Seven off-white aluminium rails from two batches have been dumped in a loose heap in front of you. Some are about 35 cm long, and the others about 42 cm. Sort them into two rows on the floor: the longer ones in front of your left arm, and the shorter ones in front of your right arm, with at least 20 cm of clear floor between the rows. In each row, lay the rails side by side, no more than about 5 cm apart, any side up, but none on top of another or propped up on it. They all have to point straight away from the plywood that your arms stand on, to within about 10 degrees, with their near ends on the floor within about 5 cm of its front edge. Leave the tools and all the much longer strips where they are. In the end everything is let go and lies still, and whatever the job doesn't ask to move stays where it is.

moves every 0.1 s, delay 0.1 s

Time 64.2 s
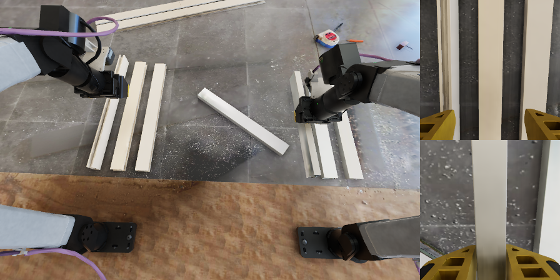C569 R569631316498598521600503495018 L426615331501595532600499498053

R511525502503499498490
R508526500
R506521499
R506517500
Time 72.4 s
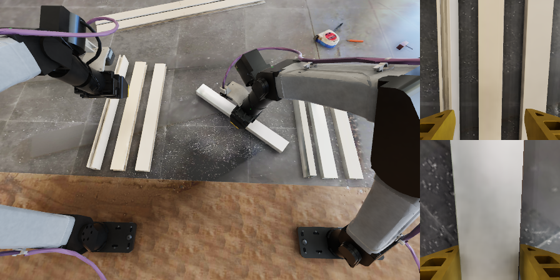C569 R521638326479596516564502577040 L426616331501595532600499498053

R495468512
R501488500496500498490
R506505489493500496490
R507509487493500496490
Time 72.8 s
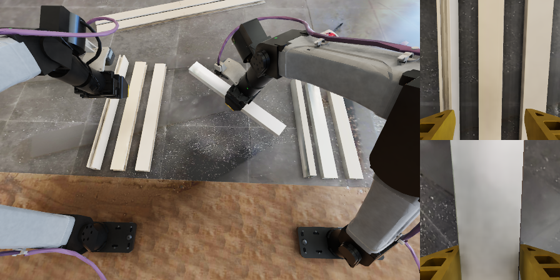C569 R518629331477596518564501577040 L426616331501595532600499498053

R505504492496500498490
R503499496
R502498498
R501498499
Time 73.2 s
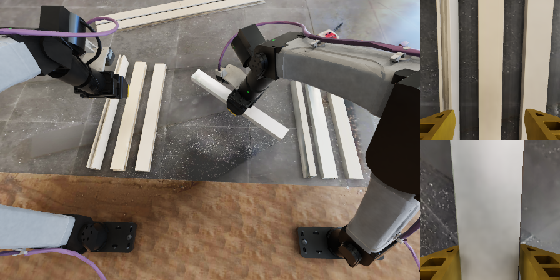C569 R519630329479597515564502577040 L426616331501595532600499498053

R500498499
R500498500
R500498500
R500498501
R500498500
R500498500
R500498500
R500498500
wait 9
R511497496500508500490
R523496492500516500490
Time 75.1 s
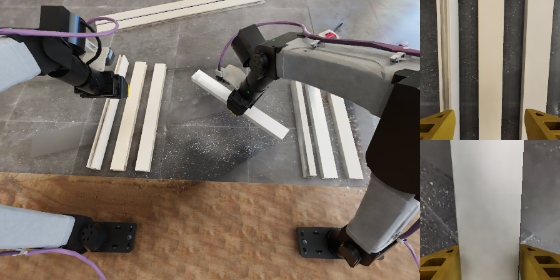C569 R519631329479597515564502577040 L426616331501595532600499498053

R534496488500525500490
R541494492502533500490
R541494498504537500490
R539496500505539500490
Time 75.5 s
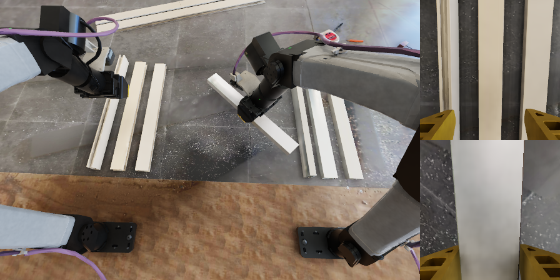C569 R531630321485598515581504558040 L426616331501595532600499498053

R538499500505539500490
R539500499504540500490
R541503499504540500490
R543506498505540499490
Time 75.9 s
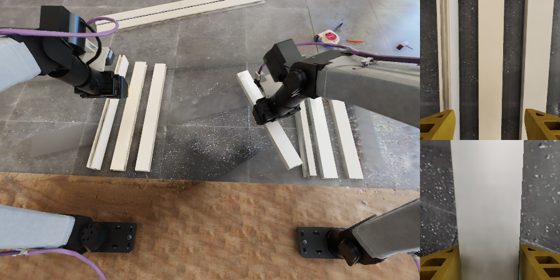C569 R543630317493598518597502526040 L426616331501595532600499498053

R539514499505532499490
R534520500505523499490
R524523505505514499490
R515522508506508500490
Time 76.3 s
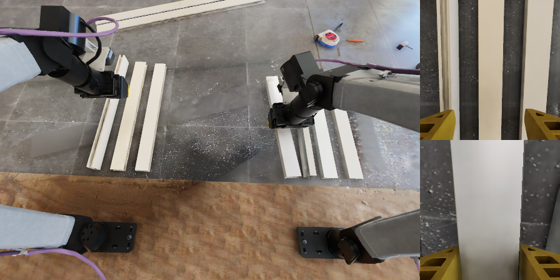C569 R554636313499598518600501500040 L426616331501595532600499498053

R508518512506505500490
R505518512506504499490
R504518511504503499490
R504520508502503499490
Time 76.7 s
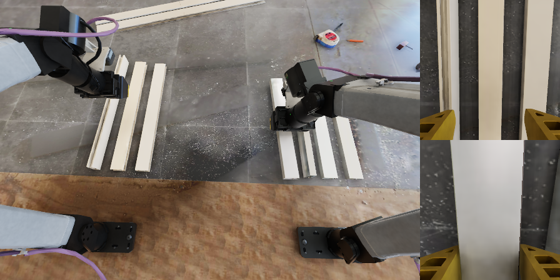C569 R555639315498597523600502499040 L426616331501595532600499498053

R505519506501503498490
R505517504500503498490
R505515503500503498490
R505514503500503498490
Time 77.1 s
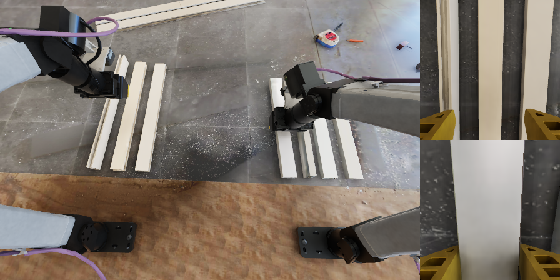C569 R554640315498597524600503499040 L426616331501595532600499498053

R506514503500503498490
R506514502499503498490
R505512501499503498490
R504507501
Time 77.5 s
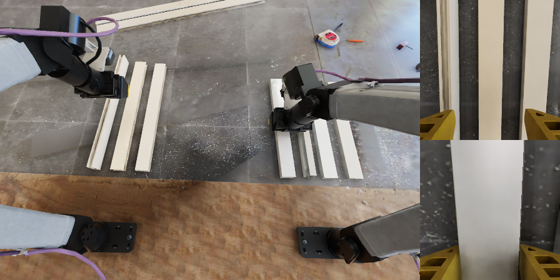C569 R555643316499597523600502497040 L426616331501595532600499498053

R502502502
hold
hold
hold
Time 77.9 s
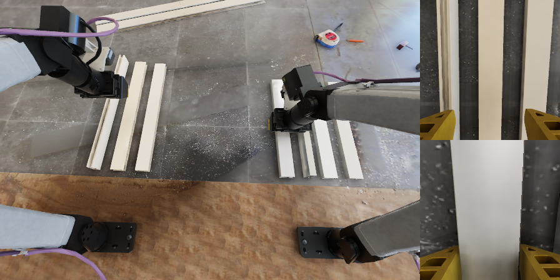C569 R556644316500597524600501496040 L426616331501595532600499498053

hold
R500500500500500500514
R500499500500500500513
R500493500500500500511
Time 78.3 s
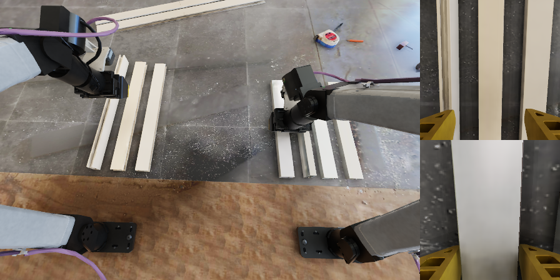C569 R556644316500597524600501496052 L426616331501595532600499498053

R500487500
R500475499
R500462500
R499448501
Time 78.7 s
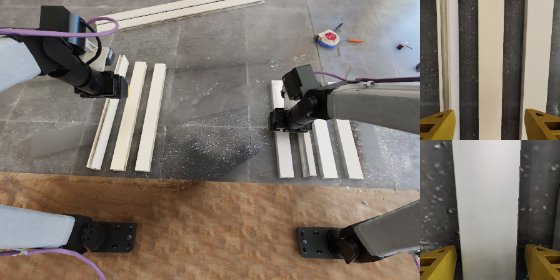C569 R556643316501597523600501496052 L426616331501595532600499498053

R499439501
R498444505
R498454508
R498466507
